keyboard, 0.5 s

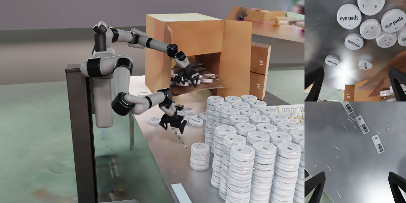R 119 759 1627, 14 92 37, 89 4 -45, 89. L 230 601 1949, 26 94 22, -69 1 73, 89. Camera 876, 0 34 94, 100 0 0

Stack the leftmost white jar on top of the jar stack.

R> a45 f21 w130 i2 q13 l1
